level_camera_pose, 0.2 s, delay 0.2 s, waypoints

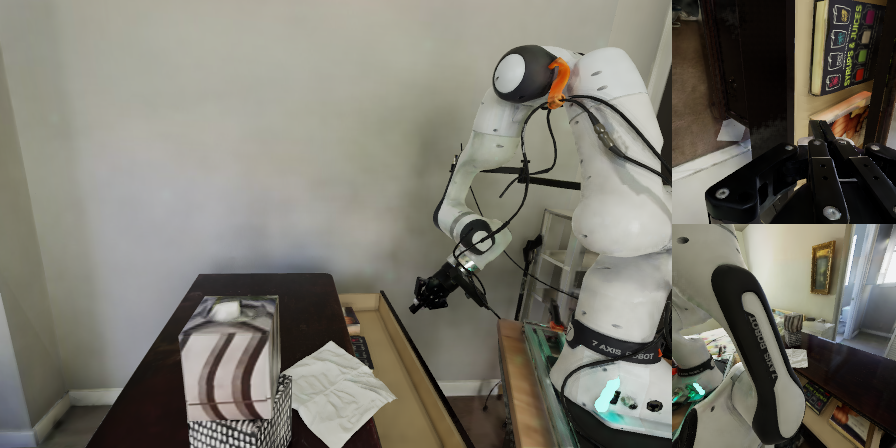R 259 490 878, -66 75 -3, -75 -66 -7, 3. Camera 507, 1 26 96, 100 -5 0
R565623469434575497425434493003

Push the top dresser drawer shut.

R570645474432573494427432493000
